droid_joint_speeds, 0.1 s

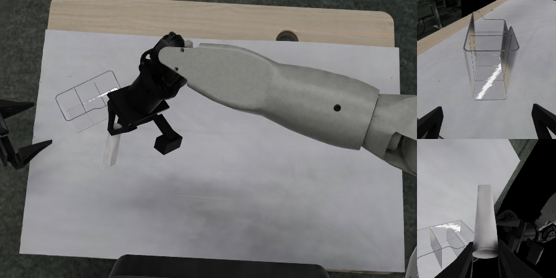R joints -65 -21 89 92 40 54 34, 431 189 199, -34 52 -78, -51 60 62, 23. L joints -16 39 6 -83 22 -10 65, 463 376 66, 47 -82 -33, -87 -50 -1, 89. Camera 147 9 1272, 24 1 -97, 4 -100 0

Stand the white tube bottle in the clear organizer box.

[-0.07, 0.20, -0.11, -0.15, 1.03, -0.04, -1.09, 1.00, 0.00, 0.00, 0.00, 0.00, 0.00, 0.00, 0.00, 0.01]
